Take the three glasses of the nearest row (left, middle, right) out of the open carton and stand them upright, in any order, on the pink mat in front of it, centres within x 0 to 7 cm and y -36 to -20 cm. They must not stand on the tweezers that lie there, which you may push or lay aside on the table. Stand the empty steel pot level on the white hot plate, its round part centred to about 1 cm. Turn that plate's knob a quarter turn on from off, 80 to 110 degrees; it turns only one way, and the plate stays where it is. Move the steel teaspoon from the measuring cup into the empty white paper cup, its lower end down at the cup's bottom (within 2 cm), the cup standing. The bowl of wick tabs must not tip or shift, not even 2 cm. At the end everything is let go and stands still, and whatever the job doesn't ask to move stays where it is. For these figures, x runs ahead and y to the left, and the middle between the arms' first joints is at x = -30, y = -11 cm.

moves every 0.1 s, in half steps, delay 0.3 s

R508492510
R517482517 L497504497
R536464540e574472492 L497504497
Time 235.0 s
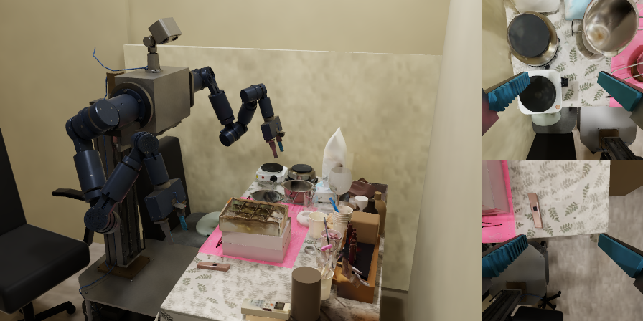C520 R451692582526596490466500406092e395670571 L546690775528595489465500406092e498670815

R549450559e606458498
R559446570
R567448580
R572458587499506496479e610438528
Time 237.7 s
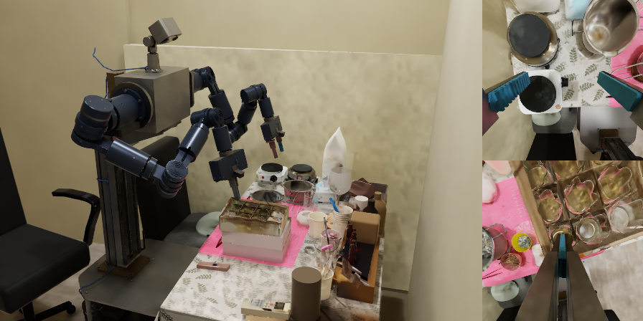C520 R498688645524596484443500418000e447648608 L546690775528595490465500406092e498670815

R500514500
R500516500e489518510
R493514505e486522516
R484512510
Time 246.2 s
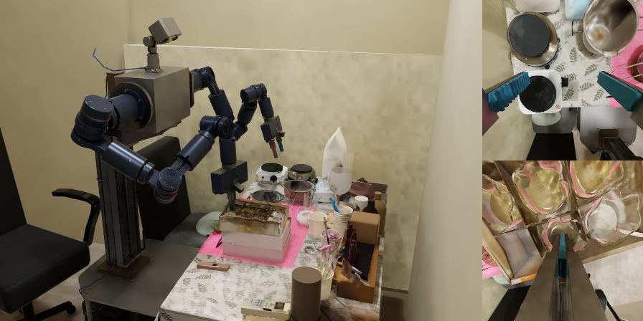C520 R494695635505600496443500418009e444650598 L546690775528595490465500406092e498670815

R500500500500500500540
R500500500500500500540
R500486500500500500540
R500472500500500500540
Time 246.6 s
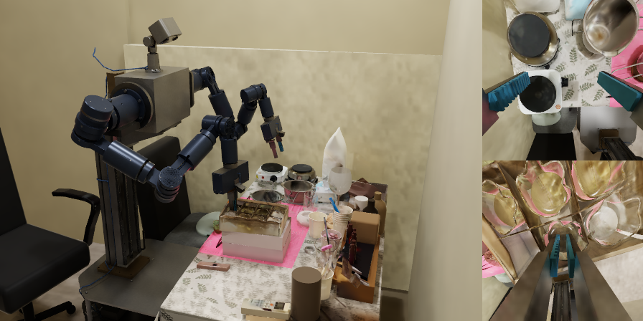C520 R494695635505600496443500418009e444649598 L546690775528595490465500406092e498670815

R501450502500500500540
R501432502500500500540
R501438502500500500540
R500454500500500500540
R500476500500500500540
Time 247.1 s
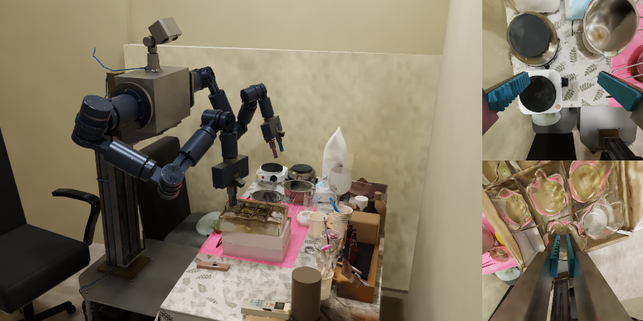C520 R494686635505600496443500418009e447646599 L546690775528595490465500406092e498670815

R500494500500500500540
R500500500500500500540
R500500500500500500540
R485498505500492500540
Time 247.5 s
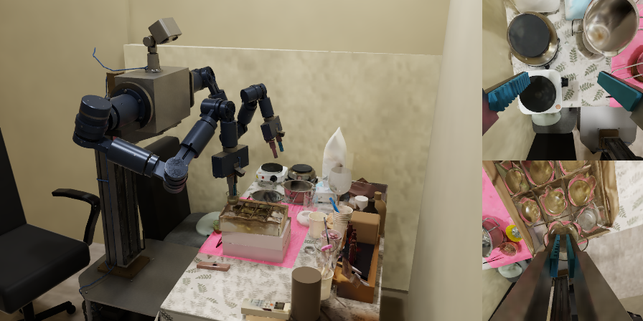C520 R494680635505600496443500418009e449642600 L546690775528595490465500406092e498670815

R470498511500486500540
R440496522500470500540
R412494532500456500540
R420506527500462500540
R437520521500470500540e485516482
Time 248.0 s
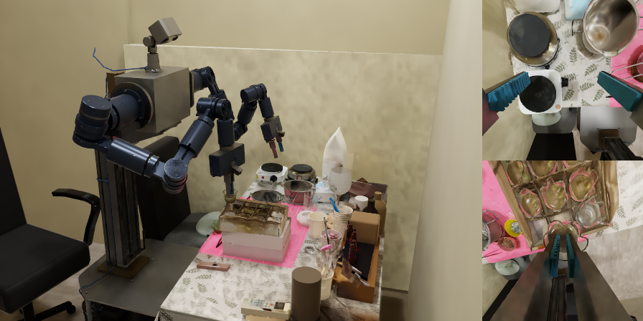C520 R487679638506600497454500411009e448644600 L546690775528595490465500406092e498670815

R465558510500484500540e475520466
R490592502500496500540
R497612499501500502540
R497620499501500502540
